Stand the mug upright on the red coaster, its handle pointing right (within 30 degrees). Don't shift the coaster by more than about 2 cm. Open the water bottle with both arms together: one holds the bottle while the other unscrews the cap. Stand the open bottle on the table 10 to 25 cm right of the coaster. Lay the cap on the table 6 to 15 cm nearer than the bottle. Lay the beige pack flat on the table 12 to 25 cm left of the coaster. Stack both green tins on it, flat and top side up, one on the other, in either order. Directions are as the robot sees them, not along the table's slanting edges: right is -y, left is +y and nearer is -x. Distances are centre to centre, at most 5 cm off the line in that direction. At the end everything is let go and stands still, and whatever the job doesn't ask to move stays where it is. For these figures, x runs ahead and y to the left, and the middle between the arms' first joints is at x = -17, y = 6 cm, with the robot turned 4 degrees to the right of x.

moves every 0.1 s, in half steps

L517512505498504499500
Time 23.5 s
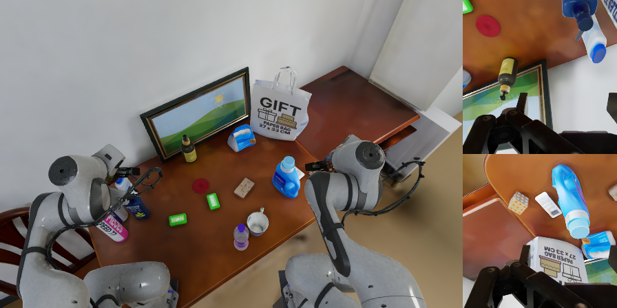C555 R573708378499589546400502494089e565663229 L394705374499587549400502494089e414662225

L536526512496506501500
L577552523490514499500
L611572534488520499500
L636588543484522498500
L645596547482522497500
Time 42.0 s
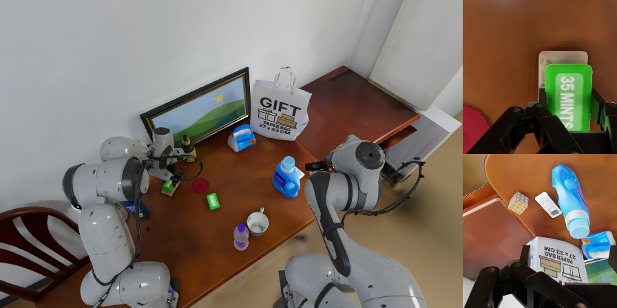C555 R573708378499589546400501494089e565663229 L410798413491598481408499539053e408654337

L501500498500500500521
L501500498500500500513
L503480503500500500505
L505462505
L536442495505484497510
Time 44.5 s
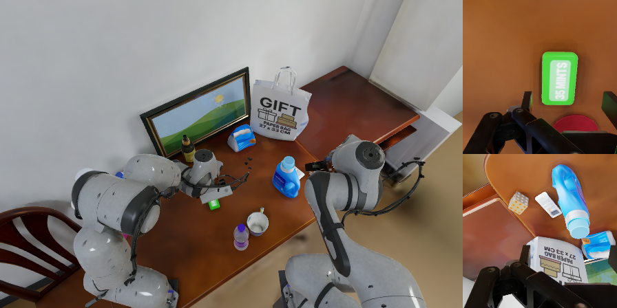C555 R573708378499589546400501494089e565663229 L465789390500600500406500466081e423643317

L504504501
hold
hold
L499496502
L499496502
L499496502
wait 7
L498520499
L500542500
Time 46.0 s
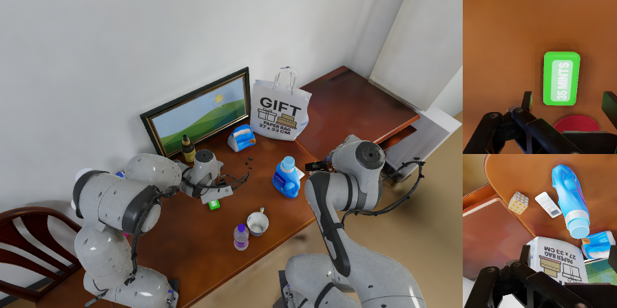C555 R573708378499589546400501494089e565663229 L466789391500600500406500466081e424643318

L501570498
L502592499
L504590499
L506580500
L507552504
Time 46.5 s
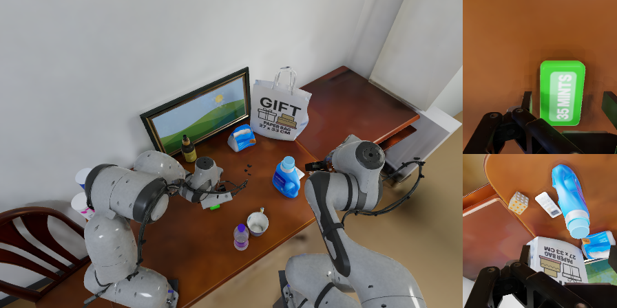C555 R573708378499589546400501494089e565663229 L465802390499600500406499467081e426648326

L509530506
L508516508
L507510506
L505508505
L503510503
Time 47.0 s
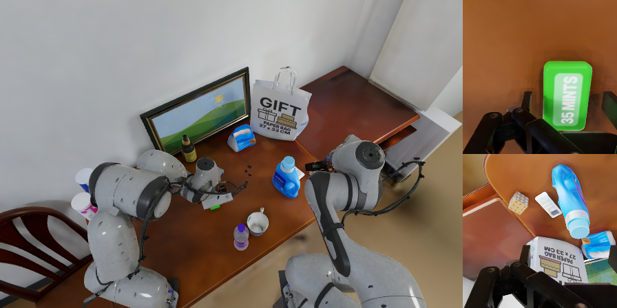C555 R573708378499589546400501494089e565663229 L465803390500600500406500466081e427650328

L502508501500502500460
L502504501500502500460
L502502501500500500460
L500498500500500500460
L500498500500500500460
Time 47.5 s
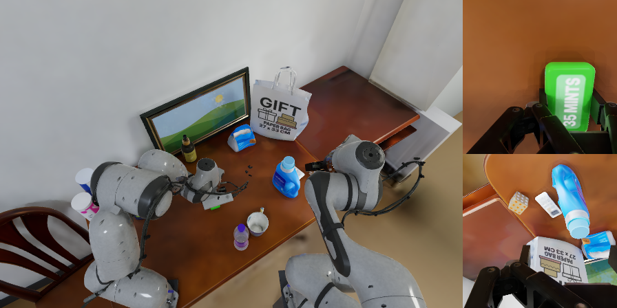C555 R573708378499589546400501494089e565663229 L466804391500600500406500467050e428650329

L498498499500500500460
L498480499500500500460
L498464499500500500460
L479442507500510500490
L460424510498520499490
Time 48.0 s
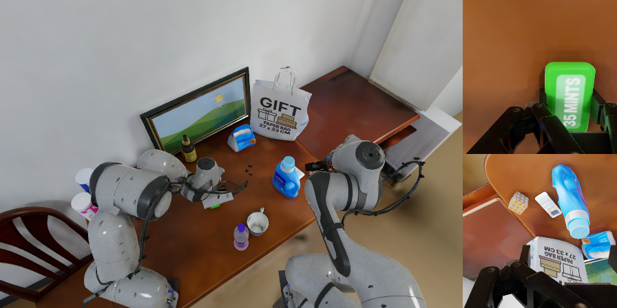C555 R573708378499589546400501494089e565663229 L466802392500600501405500469050e426649328

L417420523498534499490
L381424534496542499490
L357434538496548499490
L349444536494550498490
L354450533494552498490
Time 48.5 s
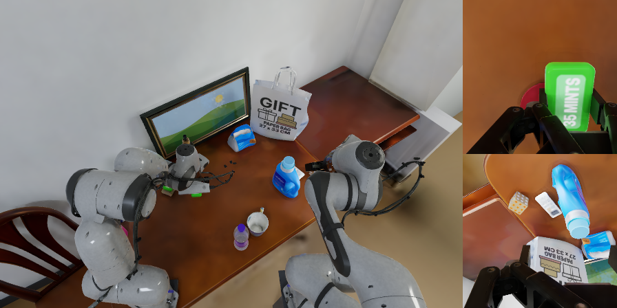C555 R573708378499589546400501494089e565663229 L443792403498600502400499494050e417645324

L360452535495552497490
L363454538495554497490
L364456542495554497490
L382478537495552497490
L400500531495552497490
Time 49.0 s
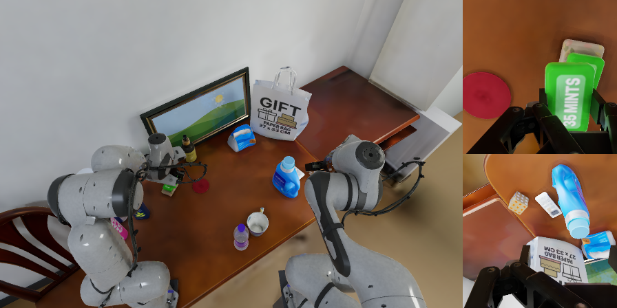C555 R573708378499589546400501494089e565663229 L415786412497600503404497526050e410645323

L444524516493538494490
L478542504493524494490
L500546500493514494490
L508540500497508495490
L506524502497506495490
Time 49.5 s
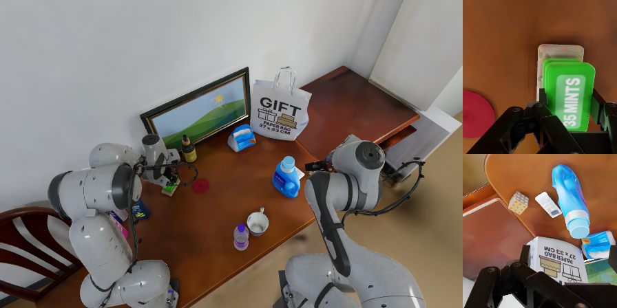C555 R573708378499589546400501494089e565663229 L410793413499600500407498537050e407647328

L504512501499506498490
L503502503
hold
hold
hold
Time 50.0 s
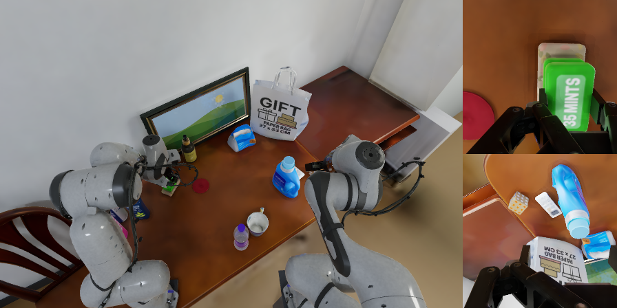C555 R573708378499589546400502494089e565663229 L410793414499600500407499538050e406648329

hold
hold
hold
hold
hold
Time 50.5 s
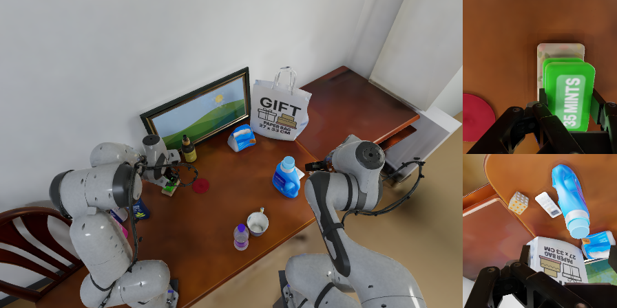C555 R573708378499589546400502494089e565663229 L410793414499600501408499540050e406648329

hold
hold
hold
hold
hold
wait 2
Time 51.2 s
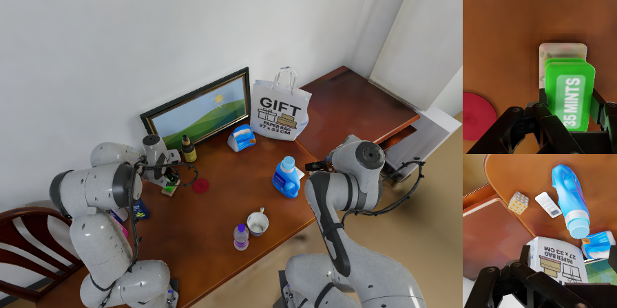C555 R573708378499589546400502494089e565663229 L411793413499600500408499539050e406648329

hold
hold
hold
hold
hold
R487516494494498500460 L501500498500500500521
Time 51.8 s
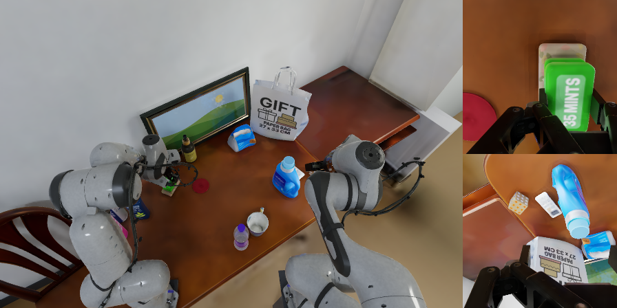C555 R573708378499589546400501494088e565662229 L411793413500600500408500539050e406648329

R474532489489498501460 L501498498500500500521
R445570475476496504460 L500498500500500500521
R417598463465494505469 L498498499500500500513
R398618456459494507478 L499474498
R390628454454494508488 L499452498
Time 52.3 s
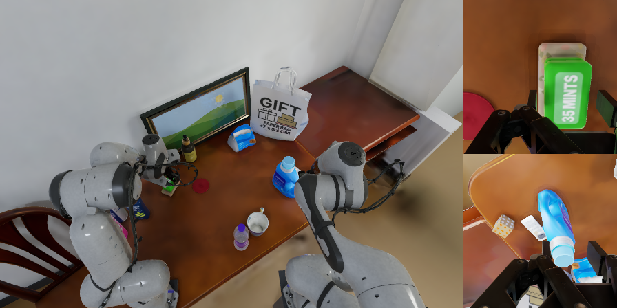C555 R563723373496595531401499490046e567659233 L411793414500600500408500539070e407647328

R389630451452496508500 L492406477
R389630451450496507500 L481368454
R389630451450496507500 L470344426
R389630451451498505500 L461334398
R392632456451498505500 L458338379
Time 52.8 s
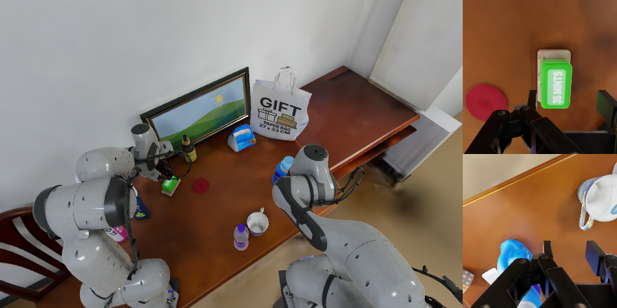C555 R543746363491600502401491486045e570647249 L407771408501600498408501539070e409640311

R394634461451500503500 L458346371
R416622473458502503500 L461386382
R436608485462502502500 L466426396
R459570499475504501500 L477466425
R473538509485504502500 L486492453
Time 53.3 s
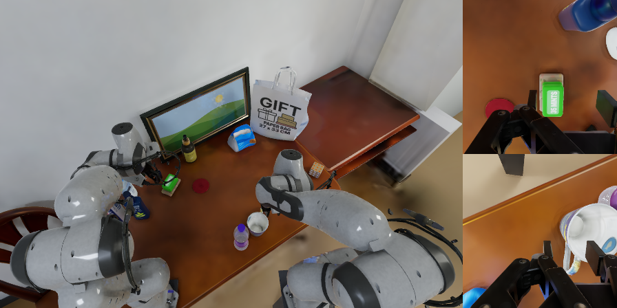C555 R532766357490597479402487487045e567637274 L402752392500600499408500540070e414635286

R480512511493502502500 L493502473
R483498510 L496504484
R486494507 L494502490
R487494503 L494500492
R489496501 L495498495
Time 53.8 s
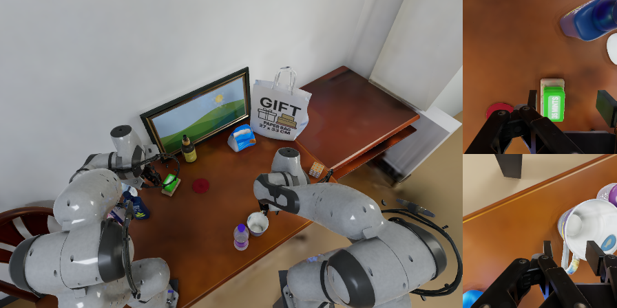C555 R531767358489597478402486488045e566636279 L401753389500600498408500539070e414635284

R494498500 L497498497
hold
hold
L504500501
L504500501
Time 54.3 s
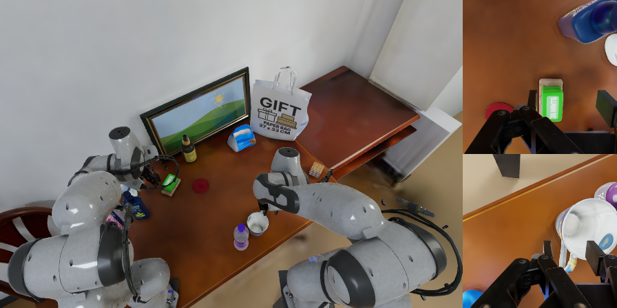C555 R530767358489597478402486488045e566636279 L400752389499600500408500539070e414635282

L503502503
hold
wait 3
R496520491
R492542483
R491562481
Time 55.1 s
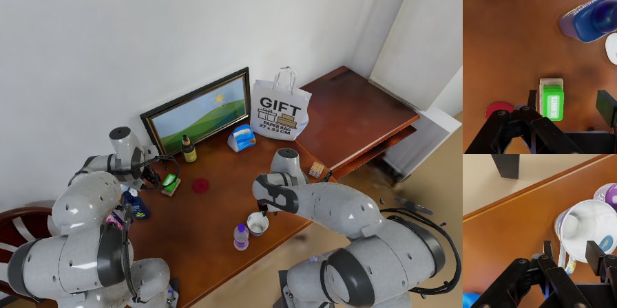C555 R529769357489597477402486489045e565636280 L401752389500600500408499539070e414635282

R493576479
R496574482
R498568485
R497558487
R497552489
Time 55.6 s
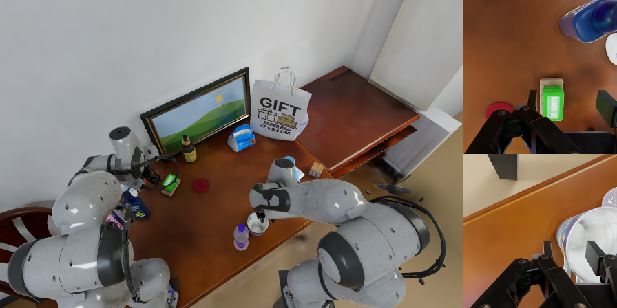C555 R528781354489597476402486489045e562635289 L401753389500600500408500539070e414635282

R498536491
R502524494
R502512499
R502506499
R502502501504500501460
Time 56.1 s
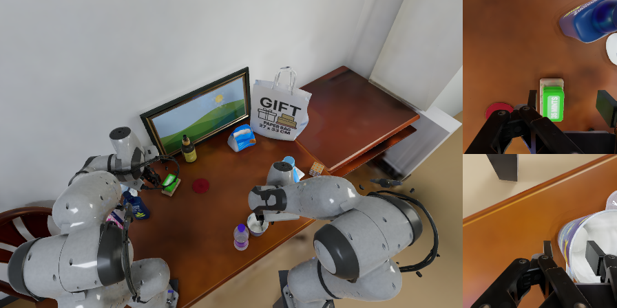C555 R527784354489596476402486489044e561635293 L401753389500600500408500539070e414635282

R502500501504500501460
R502500499504500501460
R504500499504500499467
R505500497502500499477
R503500497502500499487
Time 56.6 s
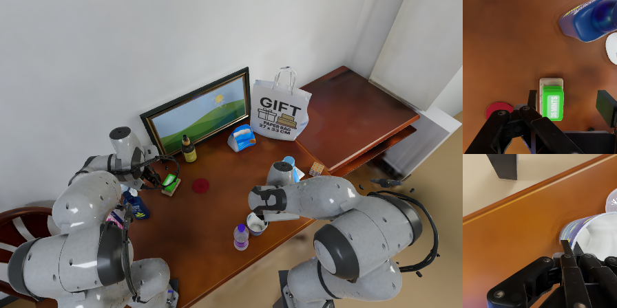C555 R527784354489597477402486489006e561635292 L401753389500600500408500539070e414635282

R505500497502500499495
R505500497502500501495
R505484497502500501495
R505468497
R505450497
R505432497
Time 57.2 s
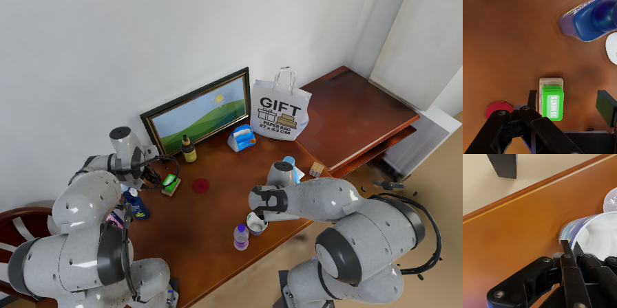C555 R527782354488597477402485488006e562635290 L401753389500600500408500539070e414635282

R505440495
R509454498
R513470497
R516482496500502494495
R516488496498502493495
